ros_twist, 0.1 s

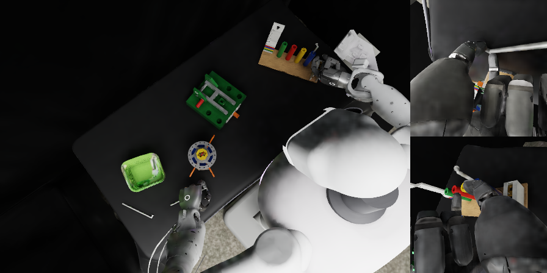R 387 -428 161, 89 -42 -19, -43 -90 0, 14, tips -40 -84 193, -38 -105 192, -22 -78 94, -2 -80 88, 17 -86 79. L 235 253 9, -4 -41 -91, 99 -14 1, 11, tips -47 86 187, -48 107 188, -27 82 91, -7 83 86, 12 89 76. Camera 222 258 1208, 16 -11 -98, -59 -81 -1

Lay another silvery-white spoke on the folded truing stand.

right_twist: {linear: {x: 0.000, y: 0.000, z: 0.000}, angular: {x: 0.00, y: 0.00, z: 0.00}}
right_gripper: {position: 0.016}
right_thumb: {thumb_x: 0.000, thumb_y: 0.000, thumb_z: 0.000}
right_index: {index_x: 0.000, index_y: 0.000, index_z: 0.000}
right_middle: {middle_x: 0.000, middle_y: 0.000, middle_z: 0.000}
right_ring: {ring_x: 0.000, ring_y: 0.000, ring_z: 0.000}
right_little: {little_x: 0.000, little_y: 0.000, little_z: 0.000}
left_twist: {linear: {x: 0.004, y: -0.001, z: 0.011}, angular: {x: -0.04, y: 0.01, z: -0.03}}
left_gripper: {position: 0.000}
left_thumb: {thumb_x: 0.000, thumb_y: 0.000, thumb_z: 0.000}
left_index: {index_x: 0.000, index_y: 0.000, index_z: 0.000}
left_middle: {middle_x: 0.000, middle_y: 0.000, middle_z: 0.000}
left_ring: {ring_x: 0.000, ring_y: 0.000, ring_z: 0.000}
left_little: {little_x: 0.000, little_y: 0.000, little_z: 0.000}
